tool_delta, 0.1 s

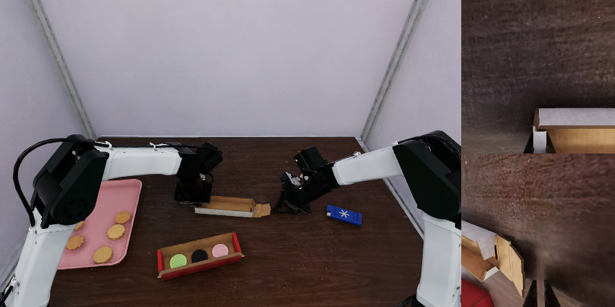R 143 647 506, -59 80 12, 80 60 0, 7. L -107 642 527, 0 96 27, 100 2 -8, 8. Camera 665, 0 64 77, 100 0 0

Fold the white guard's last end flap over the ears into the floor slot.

R502501494501502500499 L500500500500500500492
